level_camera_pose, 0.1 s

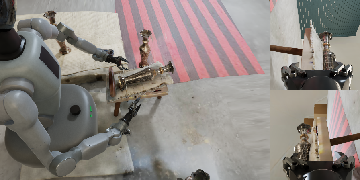R 37 1112 660, 56 -5 83, 6 100 2, 95. L -45 1121 971, 85 -7 -52, -8 -100 0, 95. Camera 1383, 0 83 56, 100 0 0
R509778415556495583506600502095 L489780493585493448492400500095

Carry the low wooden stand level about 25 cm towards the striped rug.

R510774412556495583506600502096 L487777495585495448493400498096
